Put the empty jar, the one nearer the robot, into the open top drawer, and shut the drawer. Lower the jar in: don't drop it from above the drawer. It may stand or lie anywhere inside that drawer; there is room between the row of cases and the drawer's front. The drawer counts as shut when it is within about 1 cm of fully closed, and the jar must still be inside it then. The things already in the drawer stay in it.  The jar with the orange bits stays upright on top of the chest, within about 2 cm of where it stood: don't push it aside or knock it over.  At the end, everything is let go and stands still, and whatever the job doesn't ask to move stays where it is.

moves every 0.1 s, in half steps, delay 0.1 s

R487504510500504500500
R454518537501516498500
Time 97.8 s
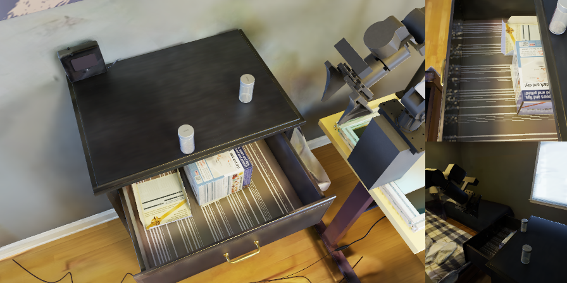C556 R572669384433569474464500593073

R409540578501532496500
R367572632503550490500
R352600676501560486500
R366612703500560487500
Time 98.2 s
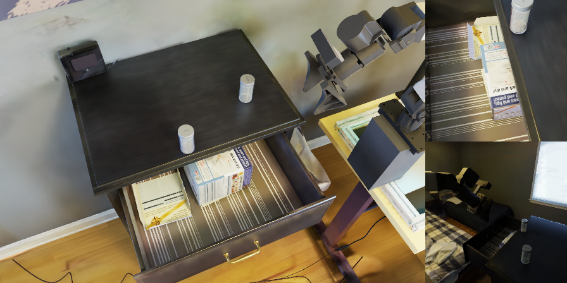C556 R558674398431571488483500599073

R393606707499556492500
R423590683500546497500
R448562626500530500500
R467532561500514503500
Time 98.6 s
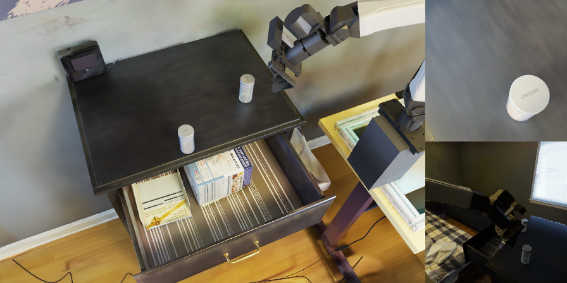C556 R544692432436576511517500599073

R479514519
R486508501
R493514499
R496516499
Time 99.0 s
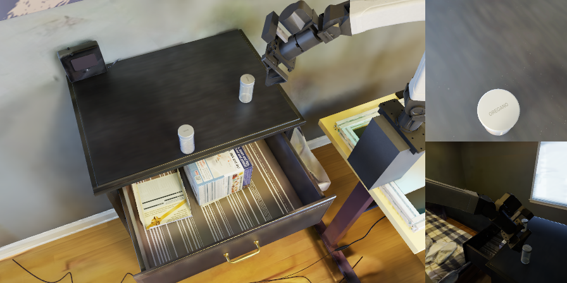C556 R541693438435575514521500598073

R497516497
R498516499
R498516499
R500512497
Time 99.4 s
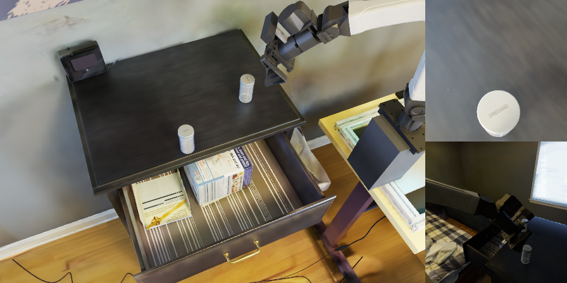C556 R541693438435575514521500598073

R500506497
hold
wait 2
R483514504
R468526510
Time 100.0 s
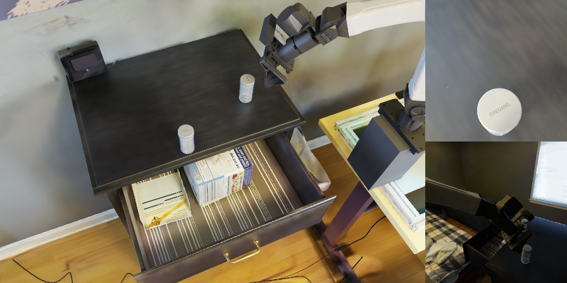C556 R541695437436576514521500598073

R452542514
R448546516
R454536514
R460524514
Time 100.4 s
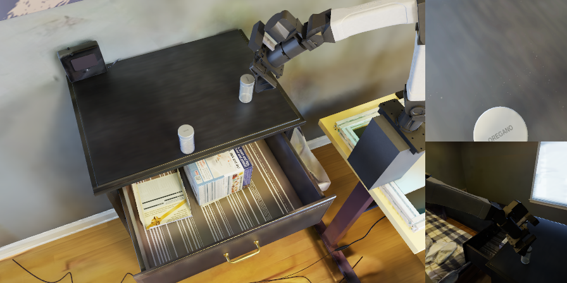C556 R534702439437577513521500598073

R466514513
R467512512
R473512511
R482510509
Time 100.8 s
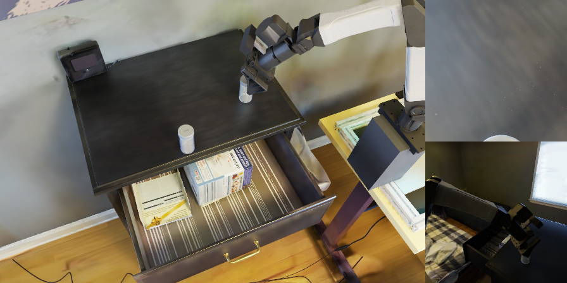C556 R528705440436576514521500598073

R488510508
R488510508
R485512508
R485514508
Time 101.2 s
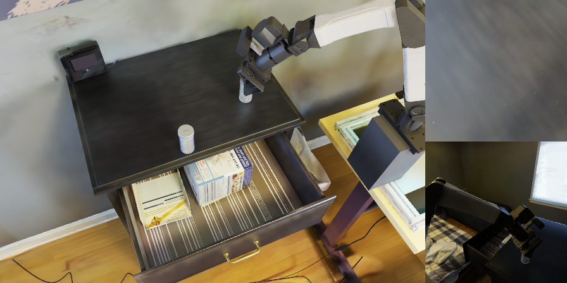C556 R526707440436576514521500598073

R488514508
R494508508
R498504506
R499502504
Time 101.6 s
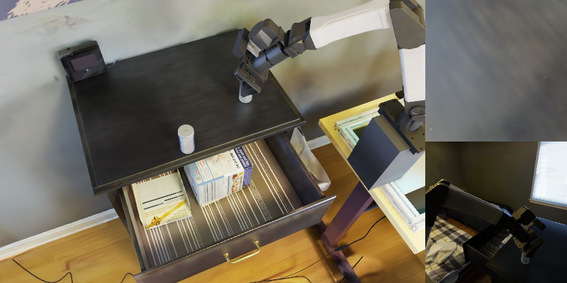C556 R524709441436576514521500598073

R499502504
R499502504
R500502503
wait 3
R500502503500500500460
R502500501500500500460
R500500503500500500460
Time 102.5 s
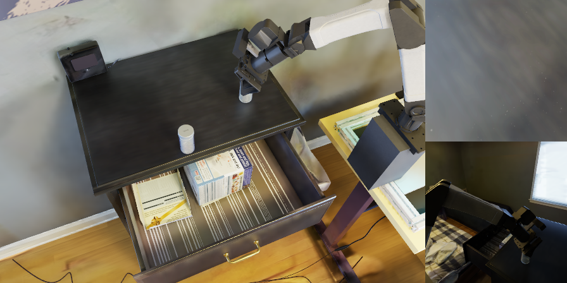C556 R524709441436576513520500598051

R500500503500502500460
R500500503500502500460
R502500501500502500460
R502486501
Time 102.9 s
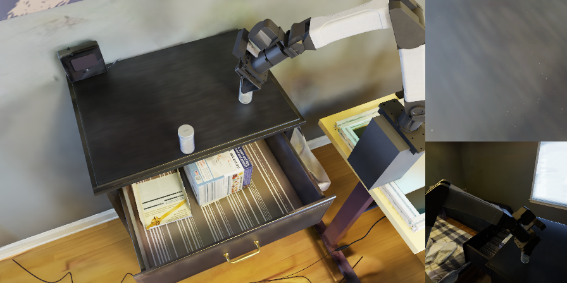C556 R524709441436576513520500598041

R502472501
R507444501
R517418498
R535404495
R550392492
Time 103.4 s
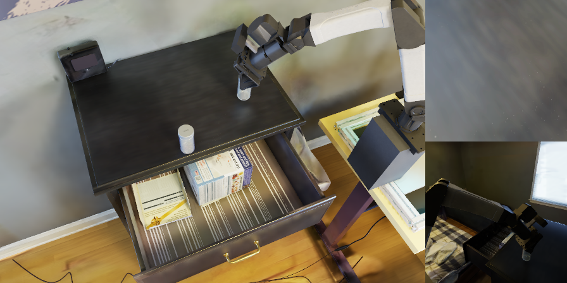C556 R523704441435575513520500598041

R548406493
R535424495
R524448496
R523466498
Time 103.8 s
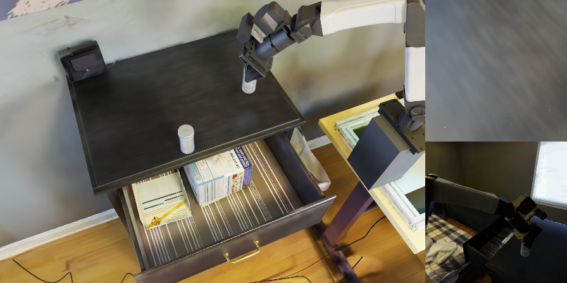C556 R526696440436575513520500598041

R523468498
R520466498
R514466499
R507468501
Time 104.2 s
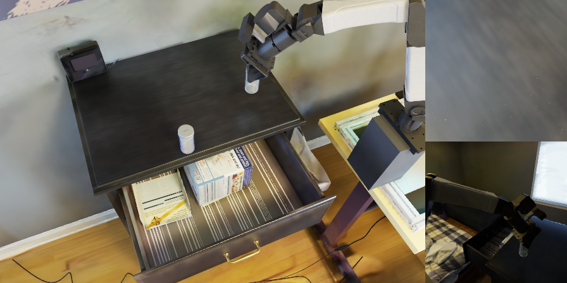C556 R528695440437577513520500598041

R503480503
R500496503
R499506502
R499506502
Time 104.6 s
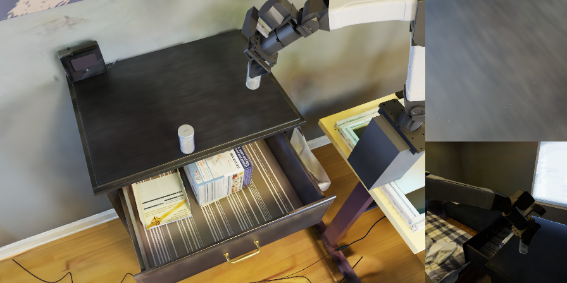C556 R529691440435575513520501598041

R499506502
R499506502
R499506502
R499506502
R497506500
R498506499
R498504499
R500504484500498500490
R501502470500496500490
R506502443500492500490
R511500421500488500490
R516498399501482498490
R521494396500478500490
R522490404502480501490
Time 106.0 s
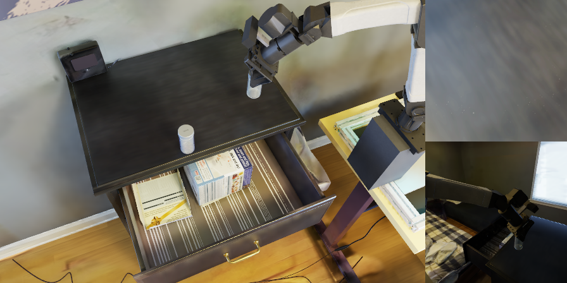C556 R529691429436576508513501599041

R526492412502480501490
R526494410500478500490
R525498407500474500490
R523500431501480498490
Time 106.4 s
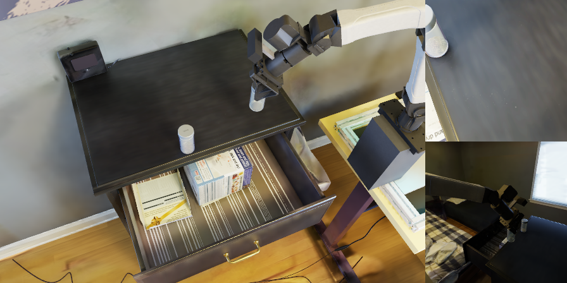C556 R530689415434575501502501600041

R525504430501478498490
R527508424501476498490
R530510411501470498490
R526508425501474498490
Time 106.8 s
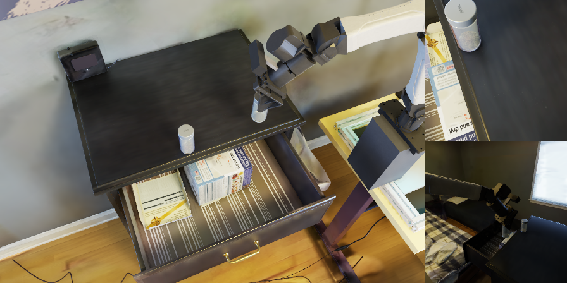C556 R532690404435576495493501600041

R524512424502472501490
R523518423502472501490
R523526413502468501490
R515516429501474506490
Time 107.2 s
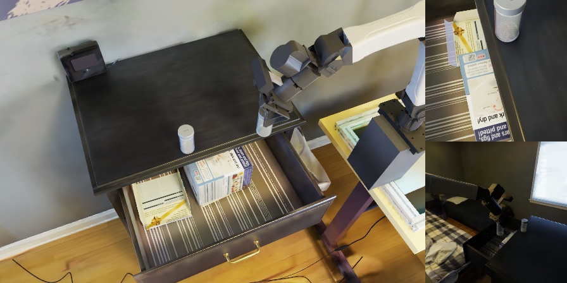C556 R535692393437577488482501598041

R509526427499474507490
R507540428501476506490
R509552420501474506490
R507546435501478506490
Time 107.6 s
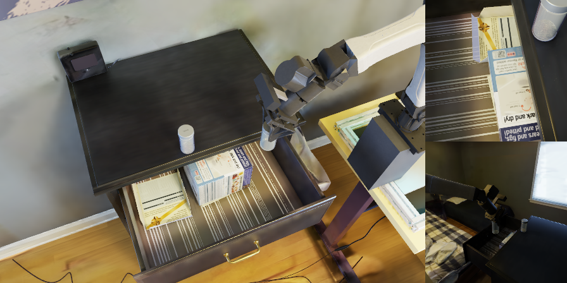C556 R537694383438576482473501596041

R505564437500480503490
R503580443502484501490
R504598439502484501490
R507584454501488498490
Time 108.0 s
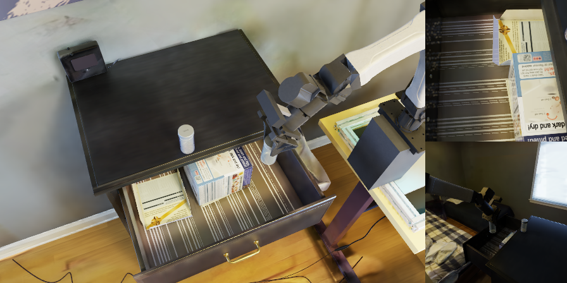C556 R538700375438575477466501594041

R507584457502490501490
R501584462500494503490
R499598460499496504490
R503584468
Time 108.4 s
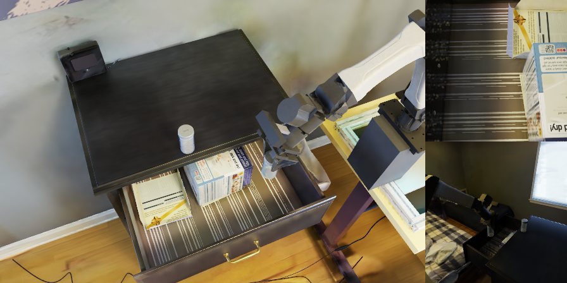C556 R539710369440576475462501592041

R506590474
R502588478
R499600479501500506490
R504584483
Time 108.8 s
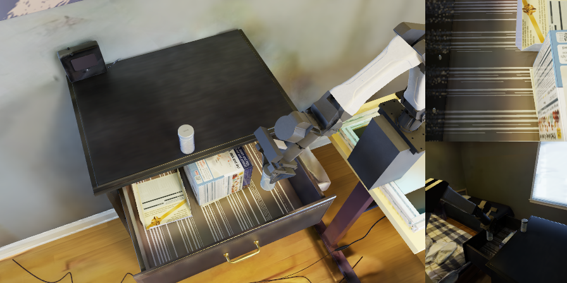C556 R539722366441576474461501592041

R507588488
R503588490
R500594490498500506490
R506604492
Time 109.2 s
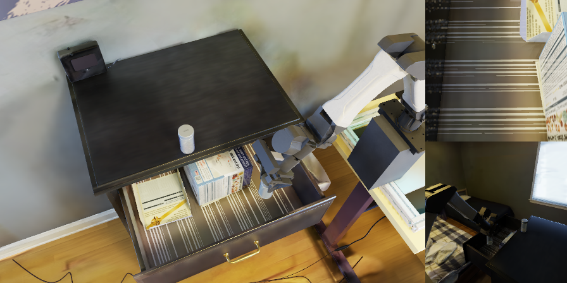C556 R539733365441576474461501592041

R512598495
R509582492
R506566492
R505556491499498507490
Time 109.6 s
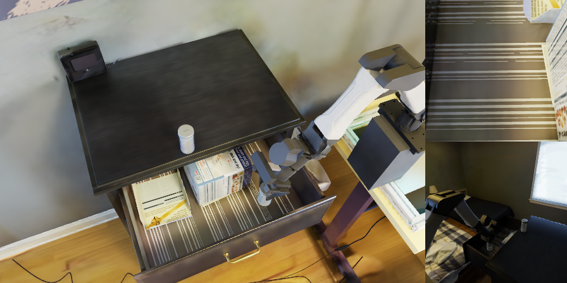C556 R539746365442577475461501592041

R506550492
R512548495
R515544497
R517542496
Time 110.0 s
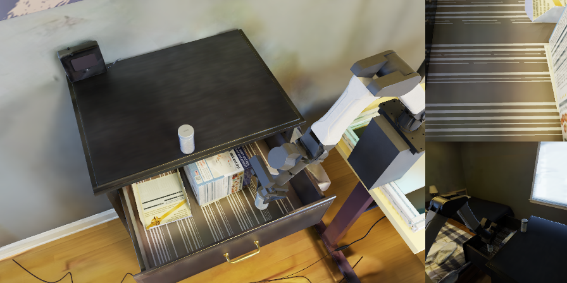C556 R538751365440575474461501592041

R518542497
R520544498
R520546498
R520540498
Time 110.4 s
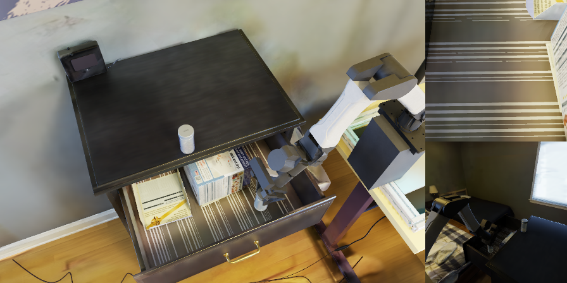C556 R538753365439575474461501592041

R520532498
R518526497
R517524496
R518524497
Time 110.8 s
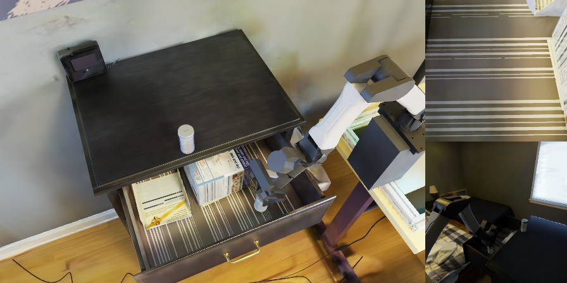C556 R538755365439575474461501592041

R520524498
R520524498
R516518500
R504508501
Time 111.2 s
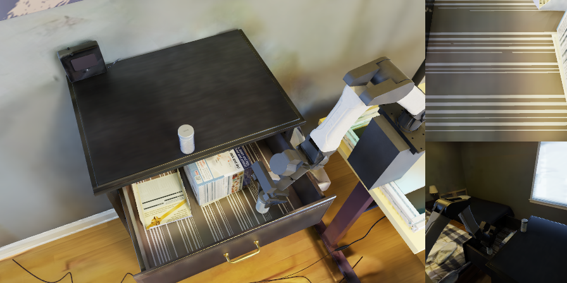C556 R540757364440575474460500592041

hold
hold
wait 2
R502502501501500498534
R502502501501500498534
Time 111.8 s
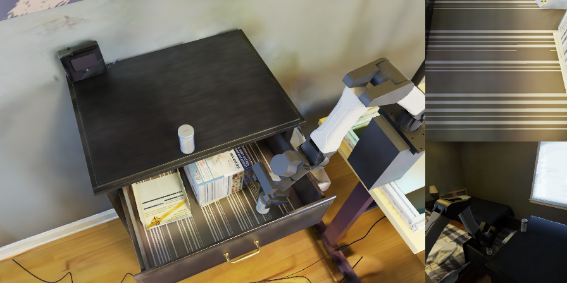C556 R540758364439575474460500592041

R502502501501500498533
R502502501500500497513
hold
hold
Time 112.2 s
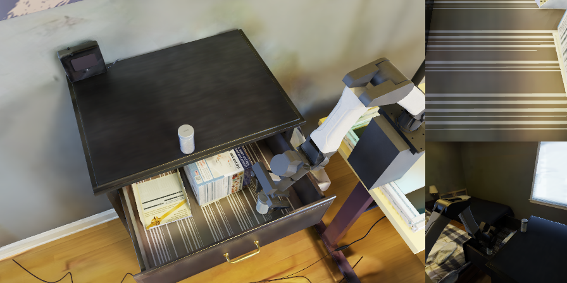C556 R540758364439575474461500592075

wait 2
R506480502
R512458505
R521418507
R526378509
R526340503505502507500
R526324500511506515500
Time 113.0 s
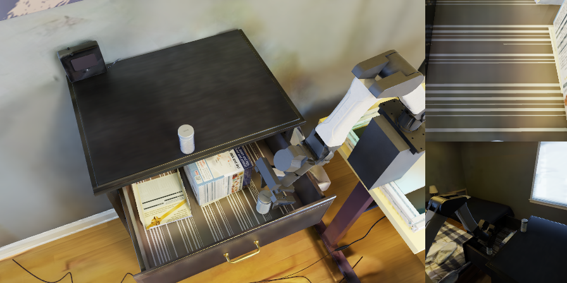C556 R543749366441577475461500592075

R545342480524510518460
R563370464537514515460
R571420455542518512460
R560448456542522512462
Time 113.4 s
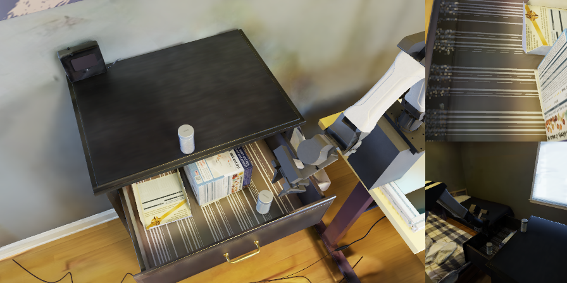C556 R547725358431570482462486591028

R538456469535524514483
R526464469533526520500
R525482461536526519500
R525498466536526517500
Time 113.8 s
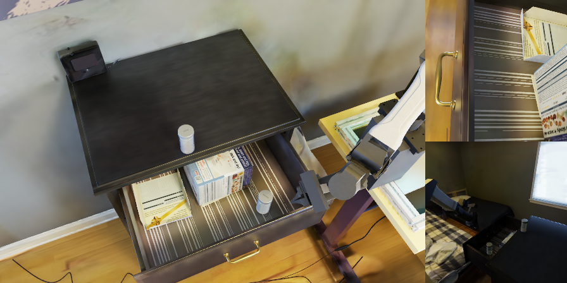C556 R554718346425566496468468589000

R532510459536522517500
R532512459534522518500
R524510465530522517500
R515530479527520517500
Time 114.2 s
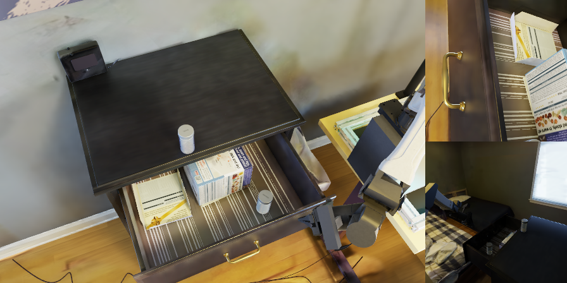C556 R558722334420558512477452585000

R507548495527518517500
R503550505524516515500
R494558516519512511500
R485558521514510509500
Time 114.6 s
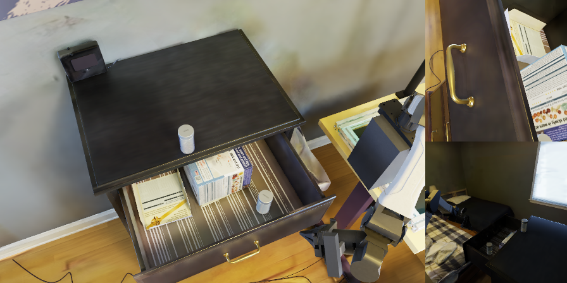C556 R560732331417551523486440579000

R480544515505508509500
R467534514500510510500
R451522524494514511500
R443504531491516511500
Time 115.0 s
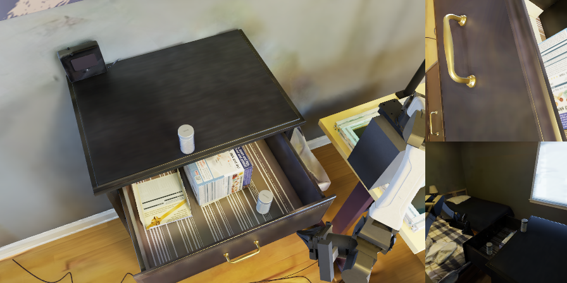C556 R560742335418548530488433574000

R444492534491516511500
R452486530492514509500
R463488526494512508500
R465488536495512506500
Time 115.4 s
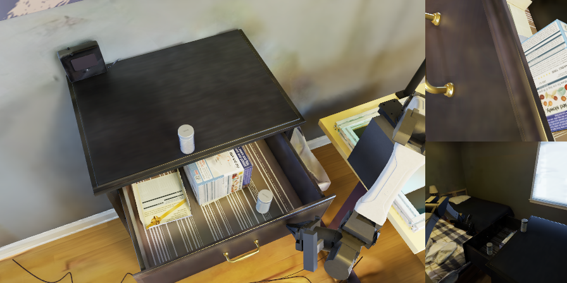C556 R554743341419547535494435576000

R462488546495514506500
R458488564496518507500
R455488582498522506500
R452484595499526504500
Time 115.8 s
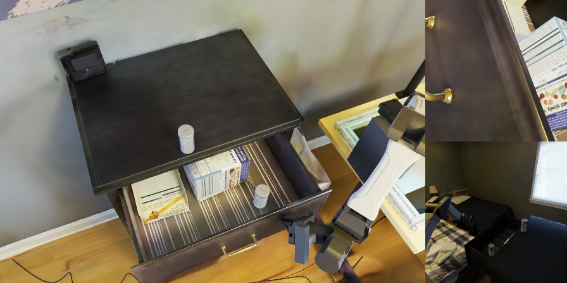C556 R550744346421547538499436577000

R451480603499528504500
R456478594499526504500
R459476591498524506500
R461474587498524506500
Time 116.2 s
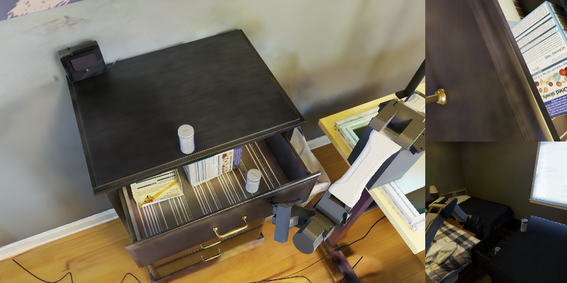C556 R544745360427547549508435575000

R464472574496520507500
R460468573495522509500
R459468578495522509500
R460468573495522509500
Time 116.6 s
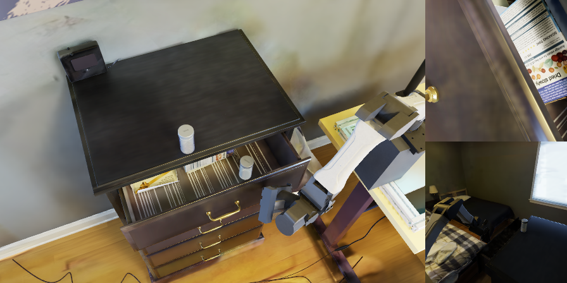C556 R539746373433547557515434574000

R456468581498522509500
R454468584498524509500
R457468574498520509500
R458468566499518507500
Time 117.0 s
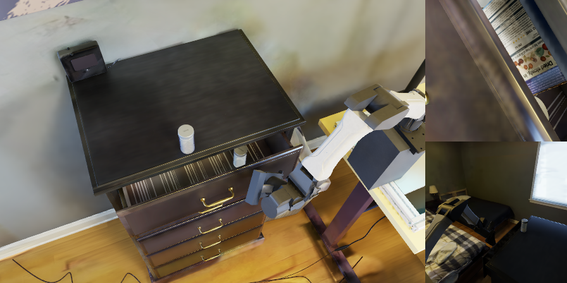C556 R535745385439547563524435572000

R463470557499516507500
R466472544501512506500
R475478534502510504500
R481484529503508500500
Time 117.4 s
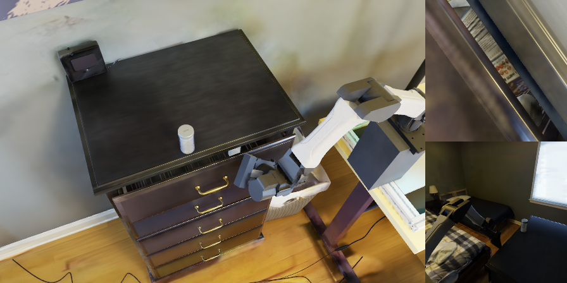C556 R530743393443547568533437571000

R487488528504506498500
R493494530504506495500
R494496532504506495500
R495496535504506495500
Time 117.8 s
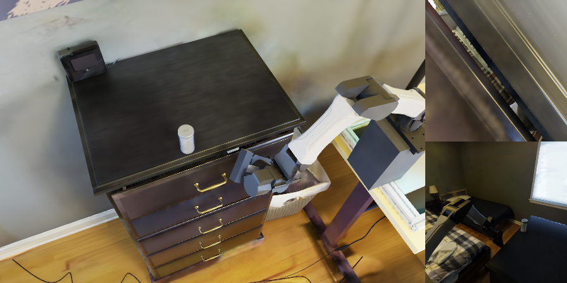C556 R527742395444546568535438570000

R493496536504508495500
R493496536504506495500
R496496530504506495500
R498498524504504495500
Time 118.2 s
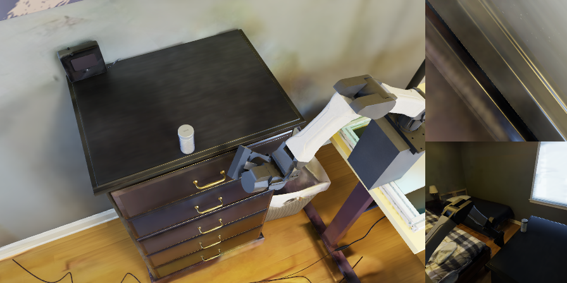C556 R527742398445546570537439570000

R499498517504502495500
R499496514504502495500
R499496514504502495500
R499496514504502495500
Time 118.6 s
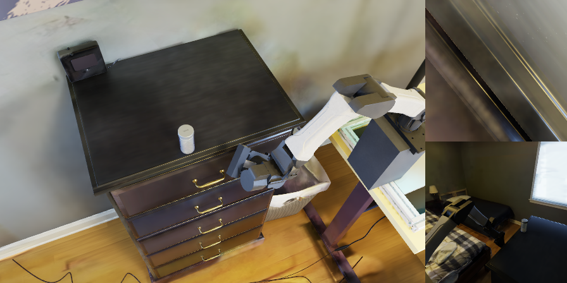C556 R526742398446546570537438569000

R499496514
R499498514
R500496513
R500498513
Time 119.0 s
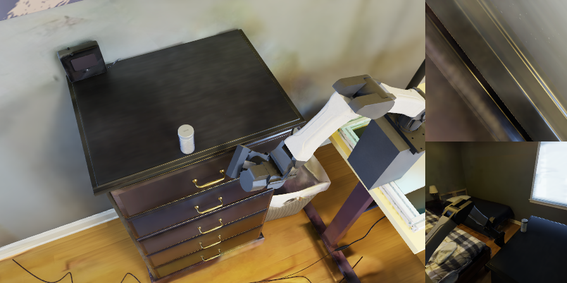C556 R526742398446547570536437569000

R500498513
R498498512
R498498512
R498498512
R500498510
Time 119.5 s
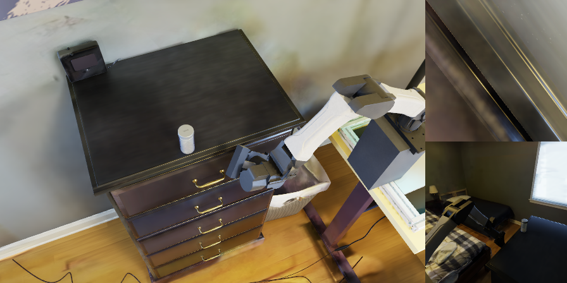C556 R526742398446547570535437569000

R500498510
R500498510
R500498510
R500498510
R500498510
R500498510
R500498510
R511494486
R522492464
R538474441502502501540
R554460420502500501540
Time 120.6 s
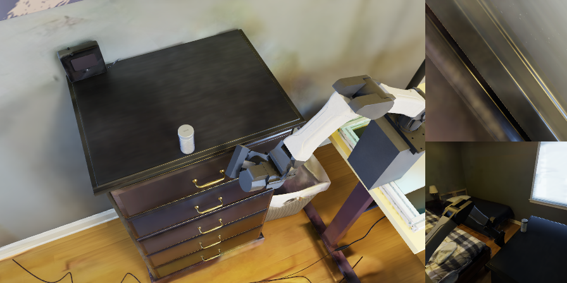C556 R527742398448547571536437569004

R559432414503498503540
R558410411500496503540
R542388421495496506527
R529368433491496511518
